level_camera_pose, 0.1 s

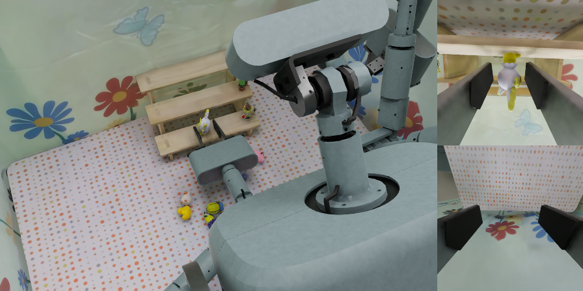R 388 754 626, 3 100 -3, -42 4 91, 88. L -34 922 616, -34 31 89, -93 4 -37, 48. Camera 1004, 0 85 52, 100 0 0
R597688406503600497458504591088 L491730404466531589407504463048

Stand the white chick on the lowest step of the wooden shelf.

L492729403466531589407504463048
